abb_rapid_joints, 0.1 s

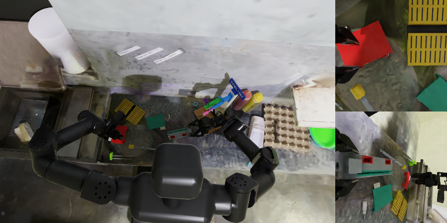R joints -33 -47 66 -80 -26 -16 64, 354 -96 86, -25 83 -50, 96 29 0, 48. L joints -90 77 -126 -113 92 50 8, 294 343 56, 4 -16 -99, -51 -85 12, 40. Camera 37 29 1284, 34 2 -94, 8 -100 1
T_ROB_R: MoveAbsJ [-33.0,-46.6,66.5,-79.7,-26.4,-15.7,63.9], vmax, fine, tool0;
T_ROB_R: g_MoveTo 47.9;
T_ROB_L: MoveAbsJ [-89.9,77.1,-125.9,-113.2,91.8,50.3,8.5], vmax, fine, tool0;
T_ROB_L: g_MoveTo 40.2;

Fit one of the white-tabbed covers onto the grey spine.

T_ROB_R: g_MoveTo 3.4;
T_ROB_L: MoveAbsJ [-89.2,76.7,-125.3,-112.2,93.1,50.3,8.8], vmax, fine, tool0;
T_ROB_L: g_MoveTo 41.1;
